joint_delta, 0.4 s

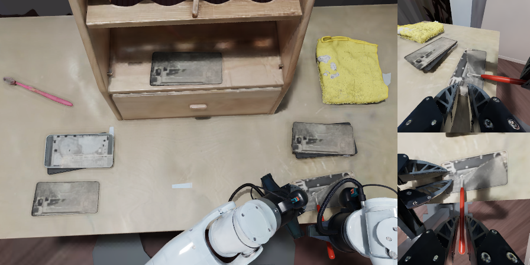R joints -36 -2 3 -129 134 35 -53, 234 -287 52, 5 7 -100, -5 -100 -7, 11. L joints 75 -89 -30 -86 -9 42 -9, 321 -249 13, 31 -70 -64, -91 -41 1, 19. Camera 234 8 835, 30 -3 -96, -4 -100 2

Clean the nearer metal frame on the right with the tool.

R502505502520496502464489 L495502506502493501506499
